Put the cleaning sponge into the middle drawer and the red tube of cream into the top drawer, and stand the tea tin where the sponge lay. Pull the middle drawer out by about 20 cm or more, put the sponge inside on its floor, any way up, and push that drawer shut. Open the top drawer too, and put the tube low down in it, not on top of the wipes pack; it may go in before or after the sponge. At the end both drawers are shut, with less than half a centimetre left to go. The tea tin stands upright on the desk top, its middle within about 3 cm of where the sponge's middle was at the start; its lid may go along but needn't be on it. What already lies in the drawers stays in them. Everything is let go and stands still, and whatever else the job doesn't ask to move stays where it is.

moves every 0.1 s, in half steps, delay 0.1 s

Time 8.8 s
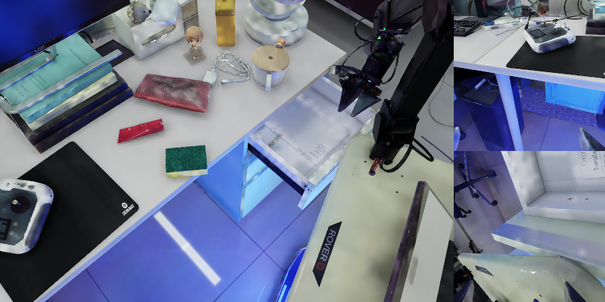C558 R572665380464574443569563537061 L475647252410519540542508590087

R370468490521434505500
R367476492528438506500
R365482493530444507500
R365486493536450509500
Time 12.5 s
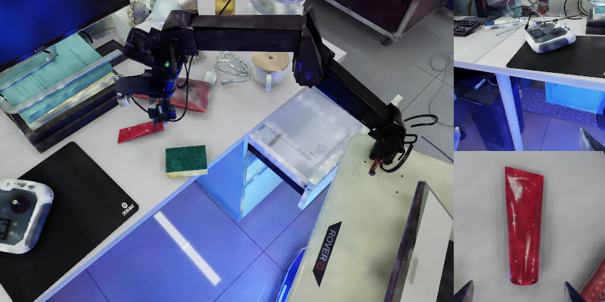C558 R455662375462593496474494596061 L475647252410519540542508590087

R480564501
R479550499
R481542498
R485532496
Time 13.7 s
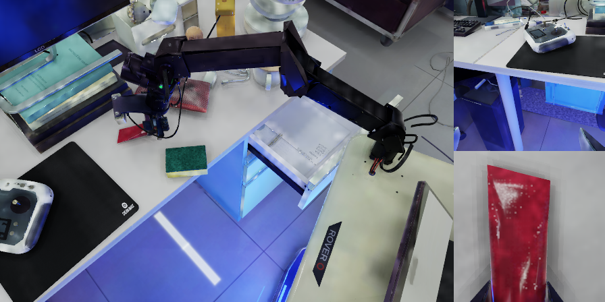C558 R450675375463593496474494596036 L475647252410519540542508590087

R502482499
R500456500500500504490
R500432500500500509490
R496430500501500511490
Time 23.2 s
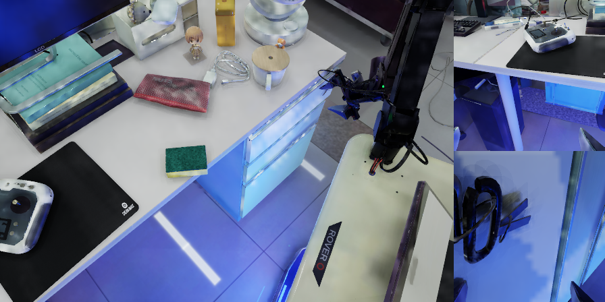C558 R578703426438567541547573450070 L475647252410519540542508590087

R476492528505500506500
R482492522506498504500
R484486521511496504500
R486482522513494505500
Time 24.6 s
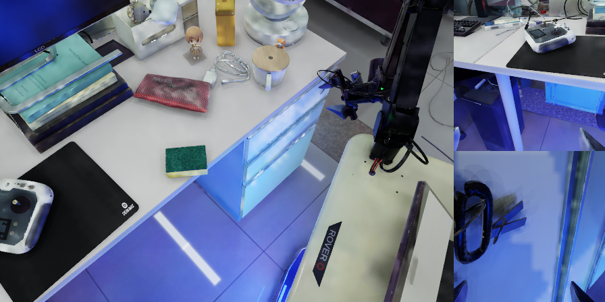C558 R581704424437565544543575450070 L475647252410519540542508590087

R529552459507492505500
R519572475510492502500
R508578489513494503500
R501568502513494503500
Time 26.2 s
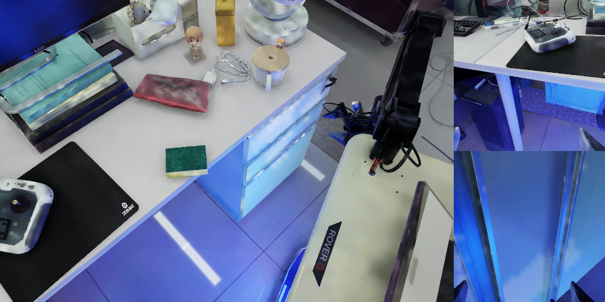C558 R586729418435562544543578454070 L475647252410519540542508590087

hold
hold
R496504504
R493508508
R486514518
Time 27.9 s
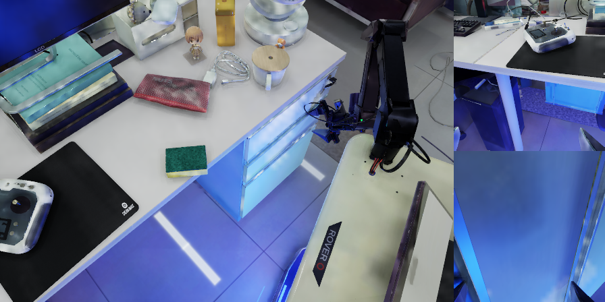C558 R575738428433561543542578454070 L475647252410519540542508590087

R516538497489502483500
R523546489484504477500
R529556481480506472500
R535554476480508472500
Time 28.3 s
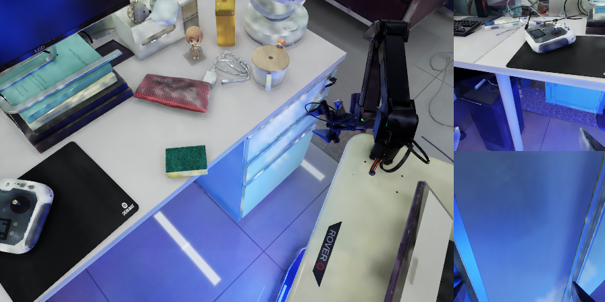C558 R575738428431560541543579457071 L475647252410519540542508590087

R540554469479510475500
R552552456479512475500
R562546449483512475500
R576546429480512474500
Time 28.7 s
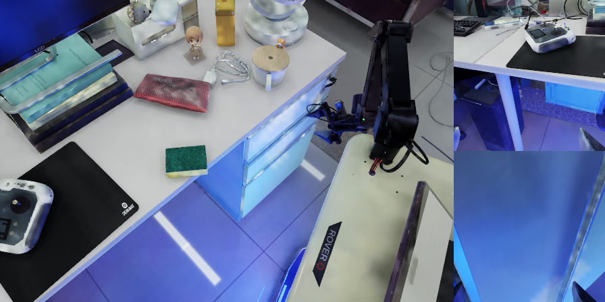C558 R578739425431560540544579458072 L475647252410519540542508590087

R585546420479512475500
R594546411479510475500
R600546404480508474500
R603546402481506471500
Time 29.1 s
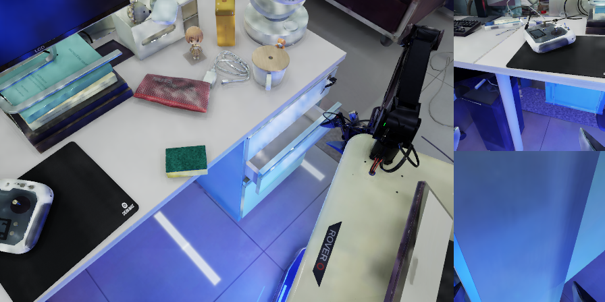C558 R590740412432559542541579455072 L475647252410519540542508590087

R602546403480502469500
R602546403480496469500
R601546401481490471500
R598546405481486471500
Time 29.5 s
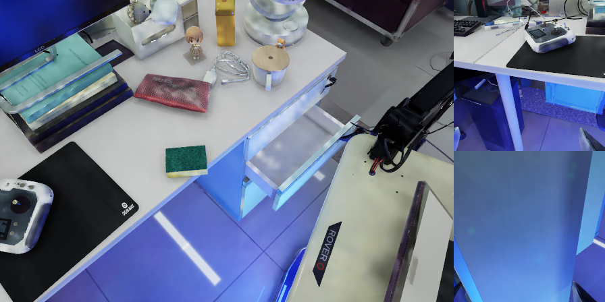C558 R603739398435560547536579450072 L475647252410519540542508590087

R594546409481482471500
R584546421484482472500
R576546429484480472500
R565546441484482472500
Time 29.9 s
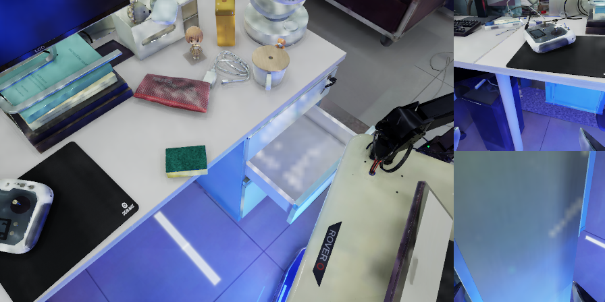C558 R612739388435560547537578450072 L475647252410519540542508590087

R558546449484482472500
R549546458483484475500
R542546464483484475500
R539546470483484475500
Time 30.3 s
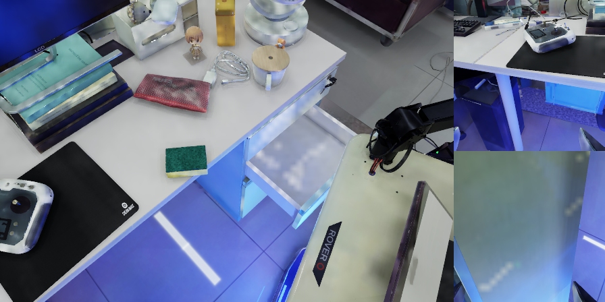C558 R615739386435561547538578450072 L475647252410519540542508590087

R539546470483484475500
R539546470483484475500
R539546470483484475500
R537546471483484475500
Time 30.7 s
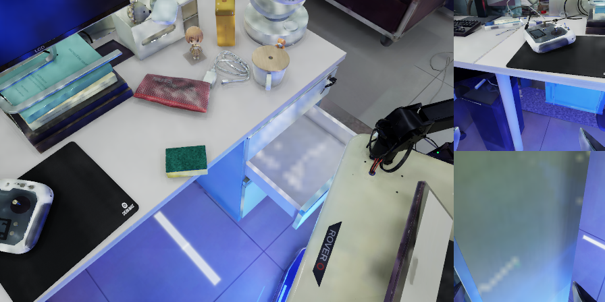C558 R615739386435561546538578450072 L475647252410519540542508590087

R537546471483486475500
R527534482489486478500
R515520495495486485500
R509504500502486490500
R504488507507490496500
R512480496504494498500
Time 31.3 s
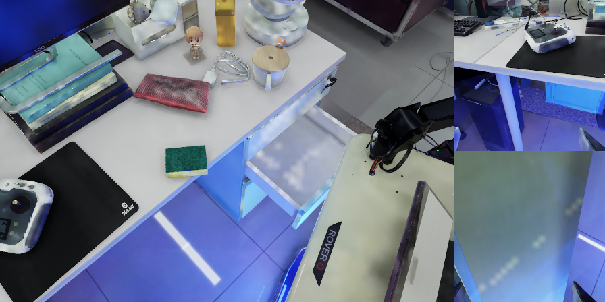C558 R615739386435562544543578454071 L475647252410519540542508590087

R516472488
R512458474496492504500
R507446465491484504500
R467420469478454506500
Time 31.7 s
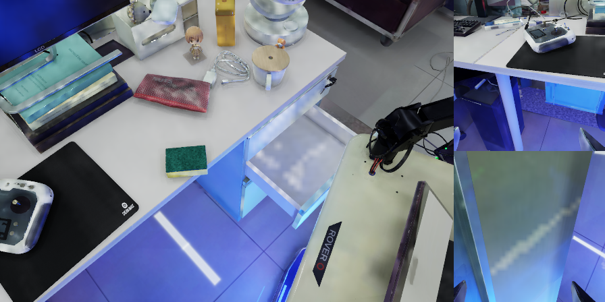C558 R619733384434563541546577456071 L475647252410519540542508590087

R429402477466426508500
R400392482459408507517
R395392481459410502517
R395396478466412494509
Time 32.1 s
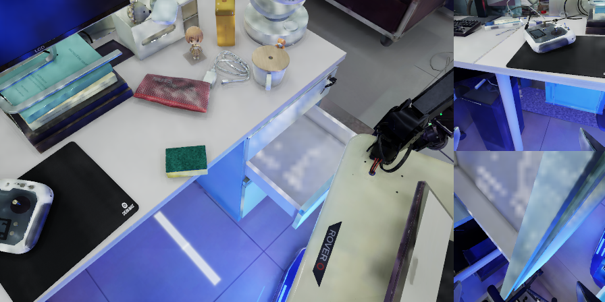C558 R603714382426566489566570473086 L475647252410519540542508590087

R396398475471416492500
R398404470483420488500
R400408465490424489500
R400412460503426492500
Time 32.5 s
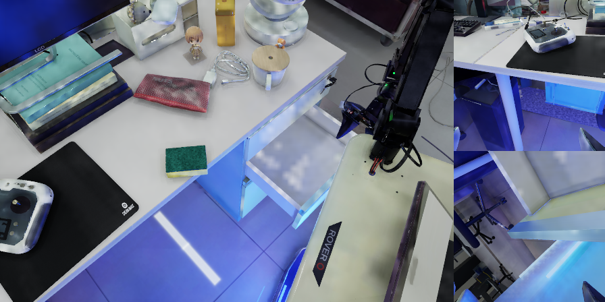C558 R583697379451569446576564511087 L475647252410519540542508590087

R399414458511428495500
R396418451515430499500
R393422450520432504500
R388428450522436505500
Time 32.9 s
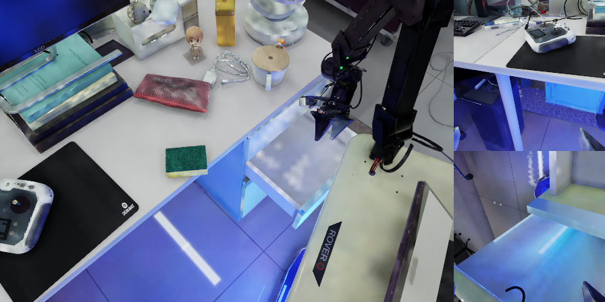C558 R562682371481577439557560556087 L475647252410519540542508590087

R386432454524440504500
R382438460526450503500
R383444466530456501500
R381454472532464502500
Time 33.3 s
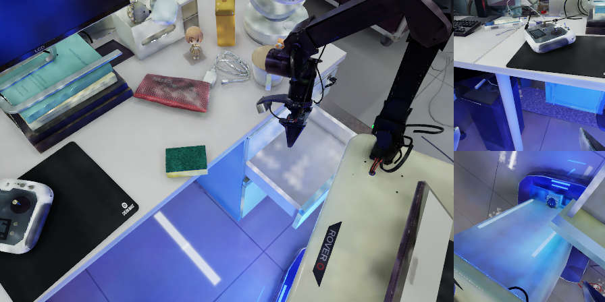C558 R537669362497586448526550582087 L475647252410519540542508590087

R380458474534468501500
R379460477538474504500
R378460478538476506500
R376460479540480509500
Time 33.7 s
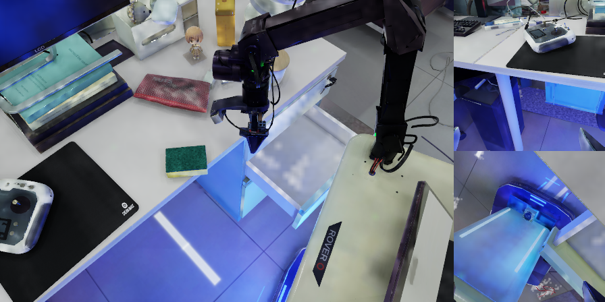C558 R511662355501595468504532595087 L475647252410519540542508590087

R374462480542484513500
R384464481541488515500
R393468486538492519500
R421474494530496516500
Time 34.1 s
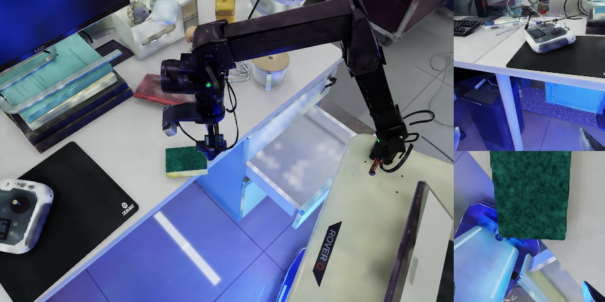C558 R487656349493599490490510599087 L475647252410519540542508590087

R444478499524498513500
R472486507514502506500
R491490509508502503500
R498492510505504502500
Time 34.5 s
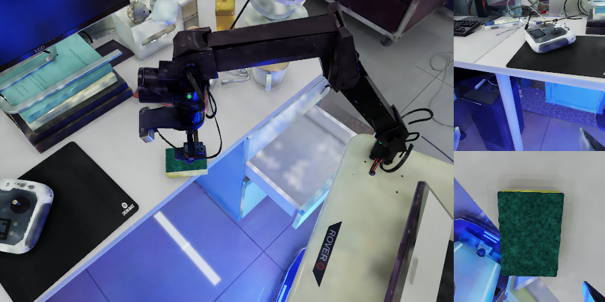C558 R480654348489599497488501599087 L475647252410519540542508590087

R498492510505504502500
R498492510505502502500
R498492510
R496494506
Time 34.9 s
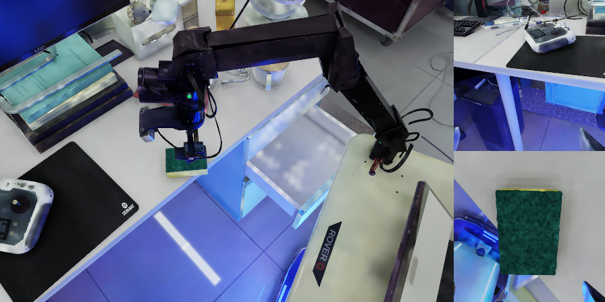C558 R480654349489599499488500599087 L475647252410519540542508590087

R497496504
hold
hold
hold
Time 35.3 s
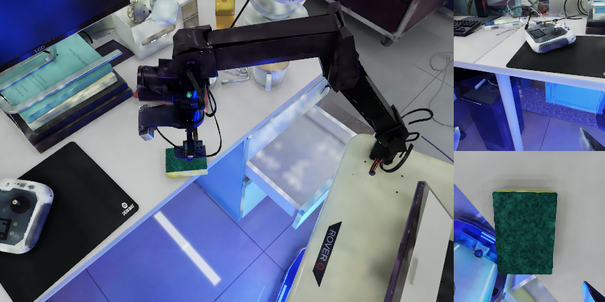C558 R480653349488599500489499599087 L475647252410519540542508590087

R498512501
R495522503501500497500
R489548501500500496500
R486566503501500493500
R487570502
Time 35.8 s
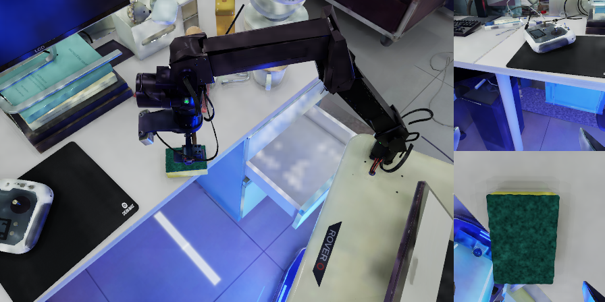C558 R479661349492600500489499599087 L475647252410519540542508590087

R489564501
R489548501
R491540500
R493534499
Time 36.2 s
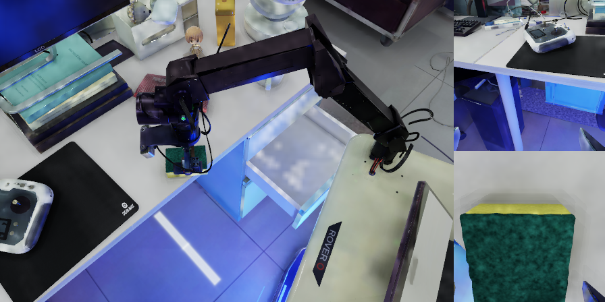C558 R478671349493600500489499599087 L475647252410519540542508590087

R493530499
R496518500500500500460
R498508501500500500460
R498502501500500500460
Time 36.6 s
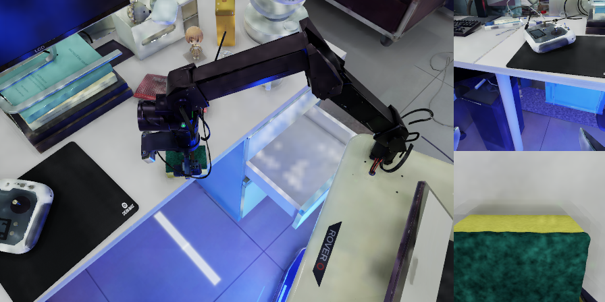C558 R478675349493600500489499599056 L475647252410519540542508590087

R498500501499500503460
R498500501499500503460
R498498501500500500460
R498484501
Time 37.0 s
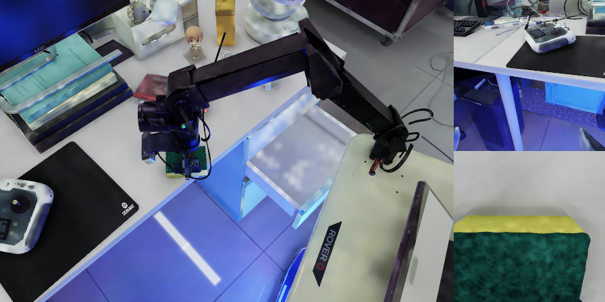C558 R477675349493600500489499599056 L475647252410519540542508590087

R500474500
R502458499
R502440499
R504446498
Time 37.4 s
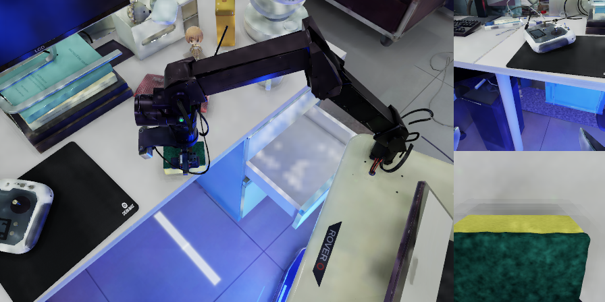C558 R476667349492600500489499599056 L475647252410519540542508590087

R508462498
R508482498
R504494498
R503498496
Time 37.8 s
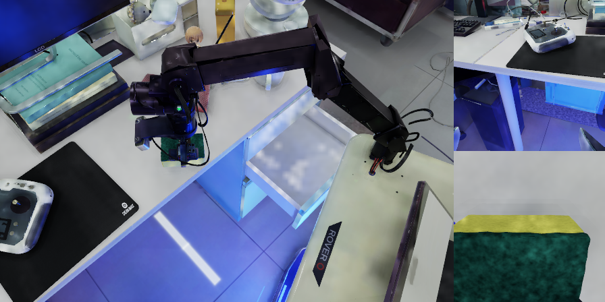C558 R477663350493600500489499599056 L475647252410519540542508590087

hold
hold
hold
R516502497500496500490
R532506498499494498490
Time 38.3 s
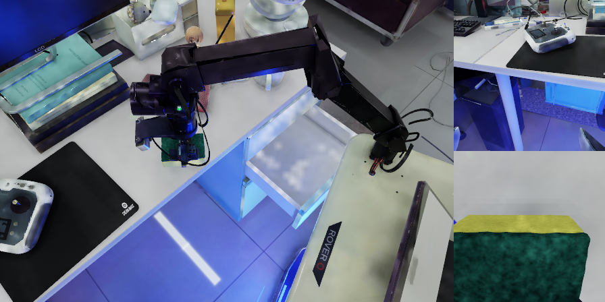C558 R478663349494600500489499599056 L475647252410519540542508590087

R561508497498490496490
R581510496499488498490
R606522497498484501490
R617530498497482504490
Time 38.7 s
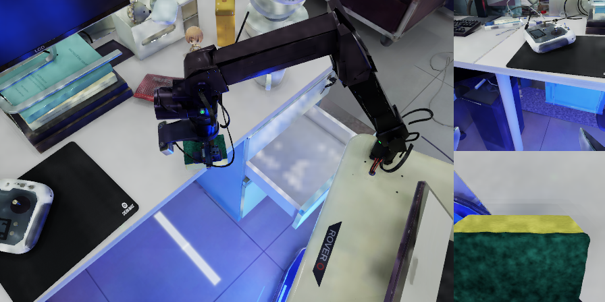C558 R496666350498600500483499599056 L475647252410519540542508590087

R617546507495486507490
R612558514494490510490
R600574527494498510490
R589582536494504510490
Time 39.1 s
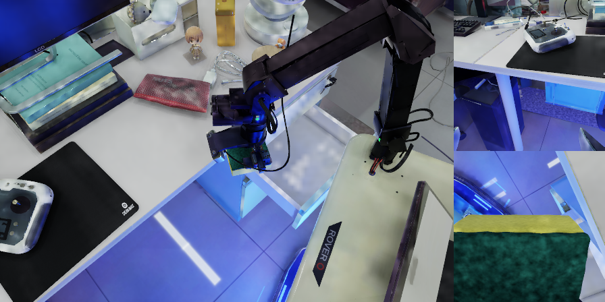C558 R521677352497600498477501597056 L475647252410519540542508590087

R581590543494510510490
R578592546494514510490
R576594550495518509490
R573594553498522510490
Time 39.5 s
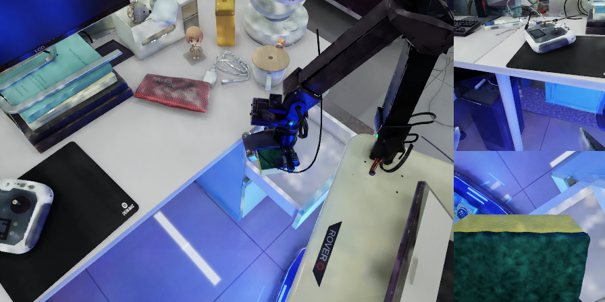C558 R539695362494600496488504599056 L475647252410519540542508590087

R572594556500526509490
R573594558501530506490
R570594561503536505490
R570592566503540505490
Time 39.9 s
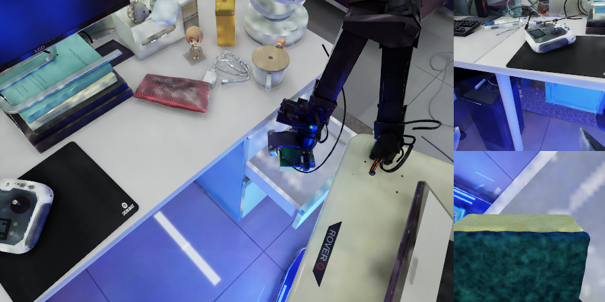C558 R556714373493600497510503599056 L475647252410519540542508590087

R562586563504538504490
R553582558506536504490
R547582555506534504490
R546584553505534502490
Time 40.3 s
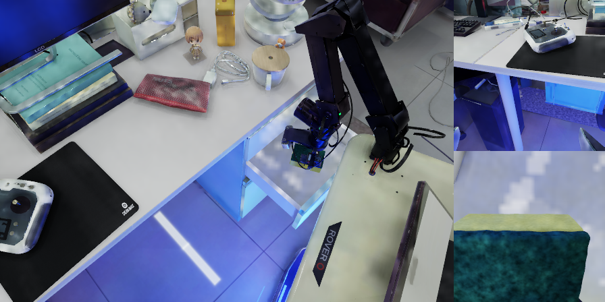C558 R568731385493600502537501593056 L475647252410519540542508590087

R538586541505528502490
R533586531504524500490
R518568514503512501490
R507550501
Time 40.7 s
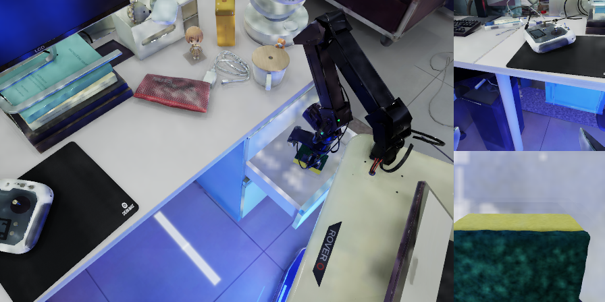C558 R573747393493600506553499585056 L475647252410519540542508590087

R505538493
R506534490
R506520490497500499524
R506506490497500499524
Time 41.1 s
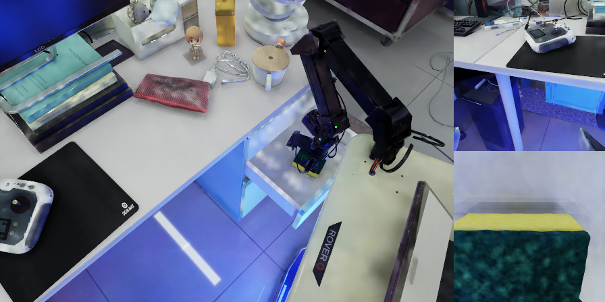C558 R573754393492599507552498585059 L475647252410519540542508590087

R506500490497500499519
R507500488
R507500488
R507500488
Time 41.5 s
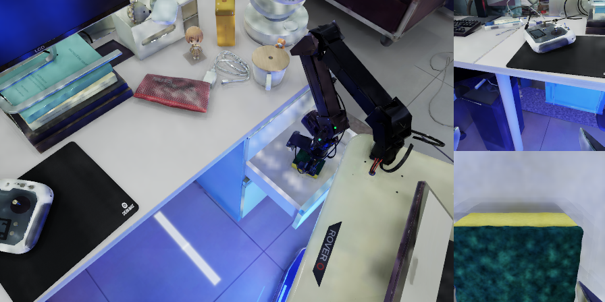C558 R573754393492599507552498585078 L475647252410519540542508590087

R505498491
R504500494
R500500496
hold
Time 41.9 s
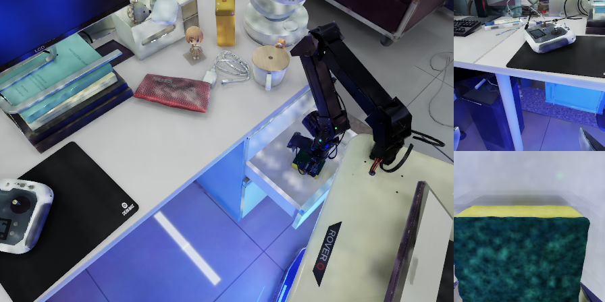C558 R574754392493600506552499585078 L475647252410519540542508590087

hold
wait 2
R500480500
R500460500
R513428503498508501492
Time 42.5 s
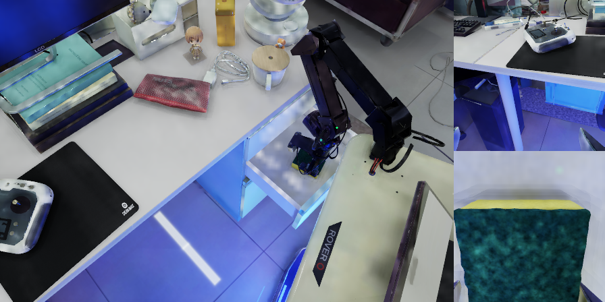C558 R574750392493600505552499585078 L475647252410519540542508590087

R525406501496516500492
R553392499496534500495
R572388496494546501500
R590396489495564503500
